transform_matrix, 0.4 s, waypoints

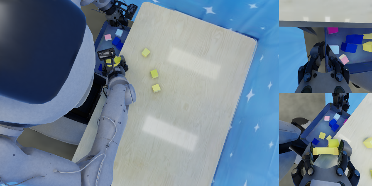R 75 186 24, -48 59 -64, 78 62 -1, 84. L 29 388 -63, 53 -12 -84, 0 -99 14, 2. Camera 308 -59 1103, -6 15 -99, 92 39 0
right matrix: -0.397 0.782 -0.481 0.075 0.508 0.624 0.594 0.186 0.764 -0.009 -0.645 0.024; gripper: 0.084
left matrix: 0.851 -0.003 0.525 0.029 0.069 -0.991 -0.118 0.388 0.521 0.137 -0.843 -0.063; gripper: 0.002

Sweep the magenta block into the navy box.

right matrix: -0.405 0.771 -0.491 0.061 0.495 0.636 0.592 0.203 0.769 -0.003 -0.639 0.024; gripper: 0.044
left matrix: 0.850 -0.003 0.526 0.029 0.070 -0.991 -0.118 0.388 0.521 0.137 -0.842 -0.063; gripper: 0.000
